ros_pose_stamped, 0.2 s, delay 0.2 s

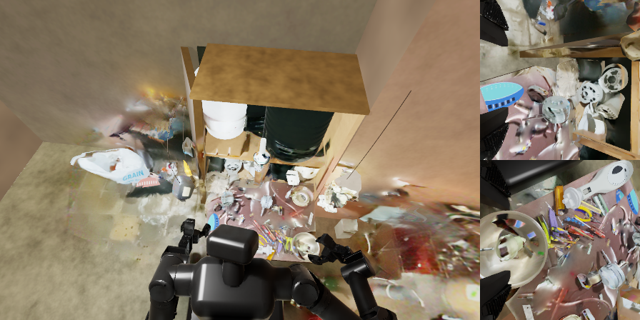R 257 -401 146, 35 50 -79, 84 -55 2, 82. L 368 223 174, 79 -12 -59, -14 -99 1, 82. Camera -132 -21 1547, 56 2 -83, 4 -100 1
right_pose: {position: {x: 0.2574, y: -0.4008, z: 0.1458}, orientation: {x: -0.831, y: -0.454, z: -0.288, w: 0.143}}
right_gripper: {position: 0.0824}
left_pose: {position: {x: 0.3678, y: 0.2228, z: 0.1737}, orientation: {x: 0.891, y: -0.063, z: 0.449, w: 0.035}}
left_gripper: {position: 0.0824}

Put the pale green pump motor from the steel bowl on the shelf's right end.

right_pose: {position: {x: 0.2629, y: -0.4304, z: 0.1098}, orientation: {x: -0.799, y: -0.527, z: -0.242, w: 0.157}}
